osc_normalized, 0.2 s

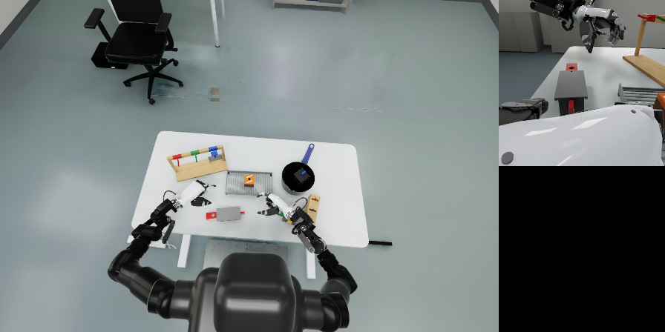R 392 -28 53, -12 98 -14, 99 12 0, 70, tips -52 92 196, -52 192 182, -63 128 153, -84 130 144, -104 131 134. L 423 198 63, 0 -90 -45, 87 -22 44, 70, tips 39 107 194, 39 198 188, 56 130 159, 76 134 150, 96 137 141. Camera 67 10 1147, 43 2 -90, 7 -100 2

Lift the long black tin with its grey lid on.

[-0.087, 0.209, -0.167, -0.247, -0.016, 0.044, -0.51, 0.000, 0.000, 0.000, 0.000, 0.000, 0.000, 0.000, 0.000, 0.000, 0.000, 0.000, 0.000, 0.000, 0.000, 0.000, 0.000, 0.000, 0.000, 0.000, 0.000, 0.000, -0.61, 0.000, 0.000, 0.000, 0.000, 0.000, 0.000, 0.000, 0.000, 0.000, 0.000, 0.000, 0.000, 0.000, 0.000, 0.000]
